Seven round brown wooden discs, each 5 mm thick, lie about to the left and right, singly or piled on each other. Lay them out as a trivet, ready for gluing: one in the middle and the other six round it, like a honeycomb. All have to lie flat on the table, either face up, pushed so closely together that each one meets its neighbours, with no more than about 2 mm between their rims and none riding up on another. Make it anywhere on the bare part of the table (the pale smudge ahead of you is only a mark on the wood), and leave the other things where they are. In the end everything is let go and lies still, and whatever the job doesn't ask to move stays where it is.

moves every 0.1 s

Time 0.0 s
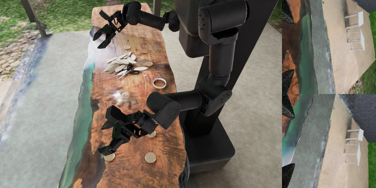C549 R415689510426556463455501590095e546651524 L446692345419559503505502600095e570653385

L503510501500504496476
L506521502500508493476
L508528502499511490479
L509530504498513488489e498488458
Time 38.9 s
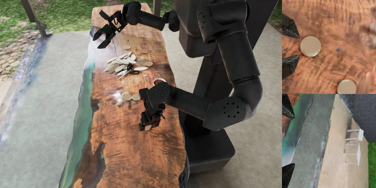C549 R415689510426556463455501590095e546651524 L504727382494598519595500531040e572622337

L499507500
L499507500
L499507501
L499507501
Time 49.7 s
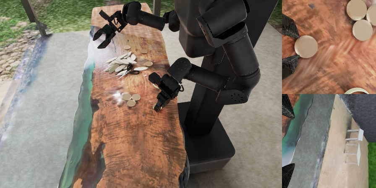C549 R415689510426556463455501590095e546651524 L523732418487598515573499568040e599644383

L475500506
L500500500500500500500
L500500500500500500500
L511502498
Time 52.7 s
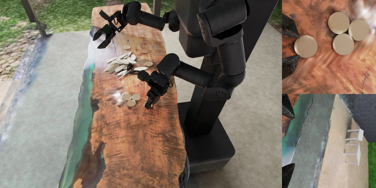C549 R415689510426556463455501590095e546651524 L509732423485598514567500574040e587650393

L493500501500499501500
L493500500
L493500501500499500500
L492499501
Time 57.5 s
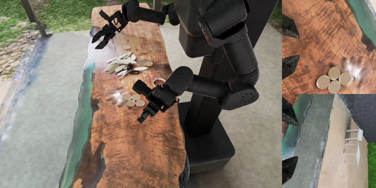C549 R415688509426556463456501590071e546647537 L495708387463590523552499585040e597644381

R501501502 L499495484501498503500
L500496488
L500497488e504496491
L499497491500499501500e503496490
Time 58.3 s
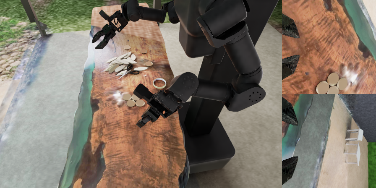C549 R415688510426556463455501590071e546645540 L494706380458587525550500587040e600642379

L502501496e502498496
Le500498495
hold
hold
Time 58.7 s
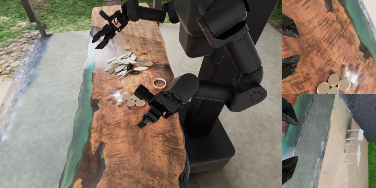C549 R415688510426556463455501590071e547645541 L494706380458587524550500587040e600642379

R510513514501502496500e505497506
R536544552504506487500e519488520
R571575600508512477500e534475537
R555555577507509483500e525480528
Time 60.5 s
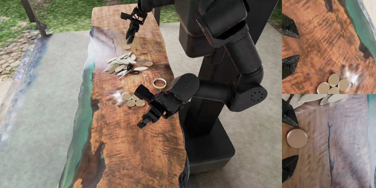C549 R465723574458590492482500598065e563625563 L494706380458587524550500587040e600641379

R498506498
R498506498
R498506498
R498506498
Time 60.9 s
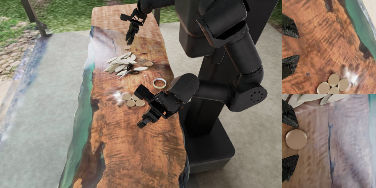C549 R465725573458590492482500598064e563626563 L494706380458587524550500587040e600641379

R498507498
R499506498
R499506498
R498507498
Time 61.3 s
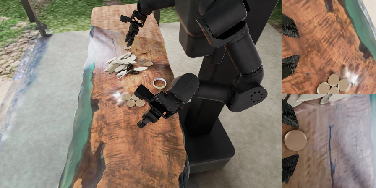C549 R464727573458590492482500598064e562627562 L494706380458587524550500587040e600641379

R498506498
R499506498
R499507499
R500507500
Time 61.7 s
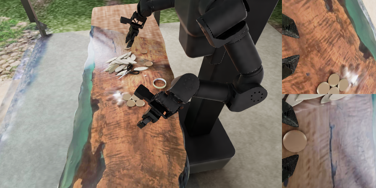C549 R464730572458590492482500598064e561628562 L494706380458587524550500587040e600641379

R499506500
R499507500
R499506499
R500504499
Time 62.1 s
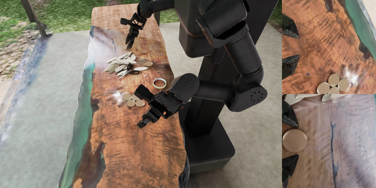C549 R464732572458590492482500598064e560628561 L494706380458587524550500587040e600641379

R499502499
R499503499
R499503499
R500502499
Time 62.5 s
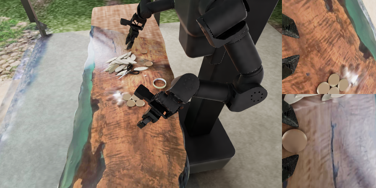C549 R464733572458590492482500598064e560629561 L494706380458587524550500587040e600641379

R500502499
R500502499
R500503500
R499502500
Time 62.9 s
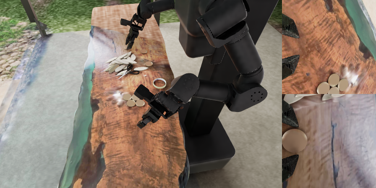C549 R464733572457590492482500598064e560629561 L494706380458587524550500587040e600641379

R499503499
R500500500
R500500500
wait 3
R500499499
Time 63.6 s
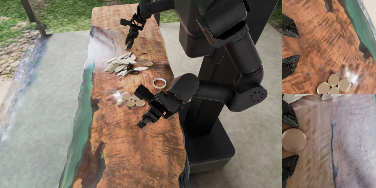C549 R464733572457590492482500598064e560629561 L494706380458587524550500587040e600641379

R500498499
R500498499
R500497499
R500498499501500501484
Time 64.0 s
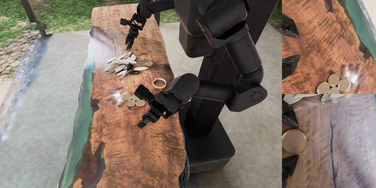C549 R464733572457590492482500598063e560629561 L494706380458587524550500587040e600641379

R500499500501500501484
R501500500500500500487
R500500500500500500495
R500500500500500500495
R500500500500500500495
R500499500500500500505
R500498500
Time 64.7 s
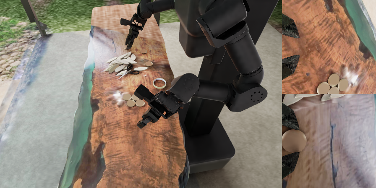C549 R464733572457590492482500598053e560629561 L494706379458587524550500587040e600641379

R500493500
R499488500
R499490501
R499496501
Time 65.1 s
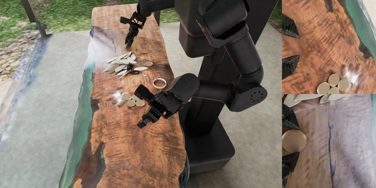C549 R464729572457590492482500598053e561628562 L494706379458587524550500587040e600641379

hold
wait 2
R506499500500499500500
R512499499500498500500
R521499497500497500500
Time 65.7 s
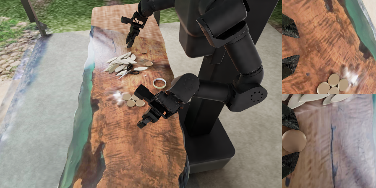C549 R466729572457590491480500598053e564626562 L494706379458587524550500587040e600641379

R527499495500496500500
R534500492500496500500
R537501491500496499500
R539502486500497499500
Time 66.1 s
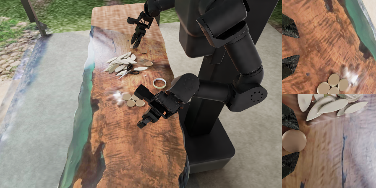C549 R478729568458590489475500597053e573622561 L494706379458587524550500587040e600641379

R536501484500497500500
R533501478500496500500
R530501475500496499500
R525501469499496499500
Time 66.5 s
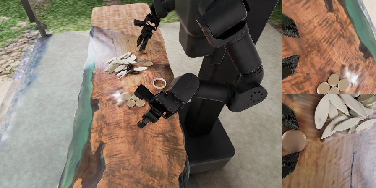C549 R490729560458590487470500595053e583618558 L494706379458587524550500587040e600641379

R521501468500497500500
R517501466500497500500
R516500463499496500500
R514500464499496500500
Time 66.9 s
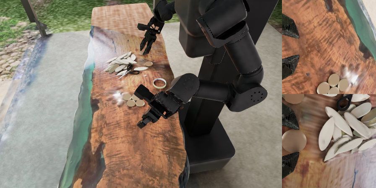C549 R496729547459590485465499594053e588616556 L494706379458587524550500587040e600641379

R513500464499496500500
R511500463500496500500
R510500462500496499500
R509500461499496499500
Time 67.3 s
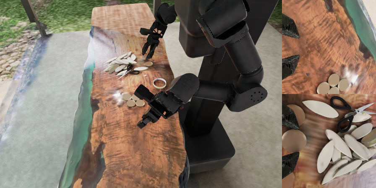C549 R500729533460590483460499592053e590616553 L494706379458587524550500587040e600641379

R507499462499496500500
R506499462499496501500
R505499461499496501500
R504500461499497500500
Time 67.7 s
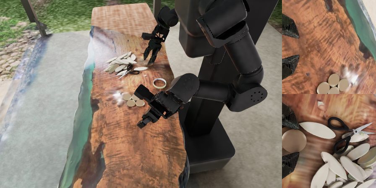C549 R503729520461590481455499589053e591617552 L494706379458587524550500587040e600641379

R502499461499497500500
R500498461499496501500
R500498460499496501500
R499499460499496500500
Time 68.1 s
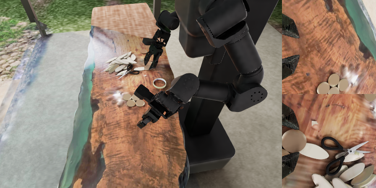C549 R505729504463590479450500587053e589621549 L494706379458587524550500587040e600641379

R497499460499496500500
R494498461499496501500
R494498460499496501500
R493498460499496501500
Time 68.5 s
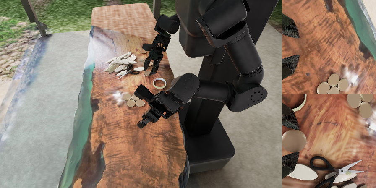C549 R505730490464591477446500584053e586628545 L494706379458587524550500587040e600641379

R492497460499497501500
R491497460499497501500
R491498460499496501500
R491499461499496501500
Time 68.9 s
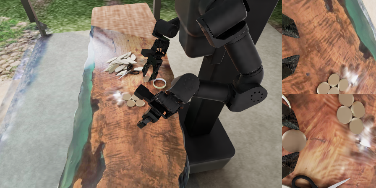C549 R503729475465590475441500581053e580635538 L494706379458587524550500587040e600641379

R492499461500496501500
R494498461500496501500
R494498460499496500500e480517484
R496499461499497500500e480515484
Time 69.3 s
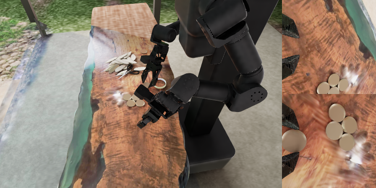C549 R502729461467591474437500578053e574642532 L494706379458587524550500587040e600641379

R495498463499497501500
R498498474
R498500479500498501500
R499502482
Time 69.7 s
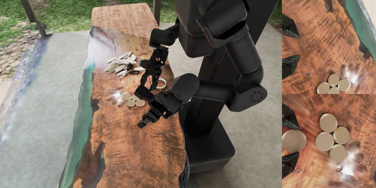C549 R501729452467590473435499576053e571645527 L494706379458587524550500587040e600641379

R500500479499498500500e487507493
R499500487e488505499
R497501492
R499501491
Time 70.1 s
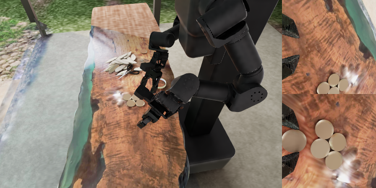C549 R501730446467590472434500575053e567647525 L494706379458587524550500587040e600641379

R500500489
R499500490
R499500493e491503500
R499501493e489503502
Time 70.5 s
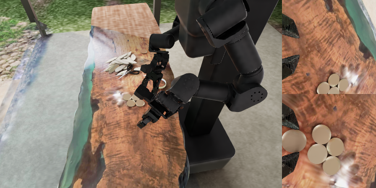C549 R502730442468590471434500575053e566648523 L494706379458587524550500587040e600641379

R497503495
R498503495
R499501496
R499500497
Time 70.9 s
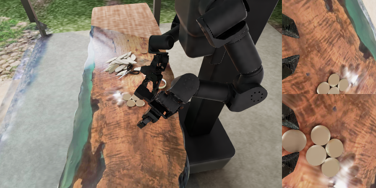C549 R502731441467590471434500575053e564648523 L494706379458587524550500587040e600641379

R499500498
R499500499
hold
R498499499
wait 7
R498502499
R497505499
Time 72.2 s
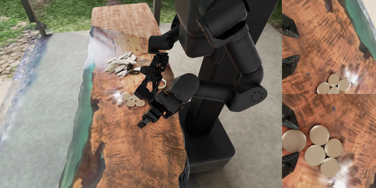C549 R501731441467590471434500575053e563648522 L494706379458587524550500587040e600641379

R497505499
R497503499
R497501498e489502503
R497501497e487502504
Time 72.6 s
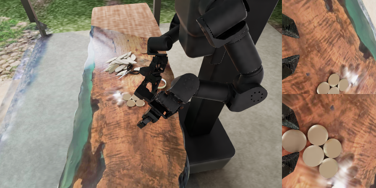C549 R500732440467590471434500575053e561649522 L494706379458587524550500587040e600641379

R496501500
R497501500
R498501499
hold
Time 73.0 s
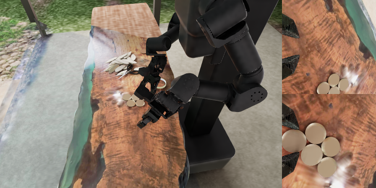C549 R498732440467590471434499575053e559649523 L494706379458587524550500587040e600641379

Re495501502
R502501500e496500503
hold
hold
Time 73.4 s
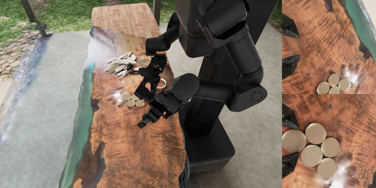C549 R499733439467590471434500575053e558649523 L494706379458587524550500587040e600641379

hold
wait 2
R500500500500500500514
R500500500500500500505
hold
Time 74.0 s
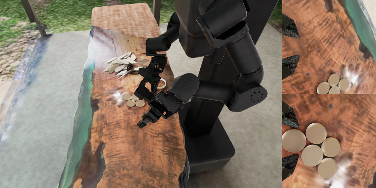C549 R499733439467590471434500575060e558649523 L494706379458587524550500587040e600641379

hold
hold
hold
R501494501
R501489503
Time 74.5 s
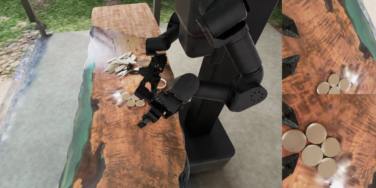C549 R499731440467590471434500575059e559649524 L494706379458587524550500587040e600641379

R500482511500501500512
R500479518500503500512
R500482526500504500510
R502486532500504499505e506491526
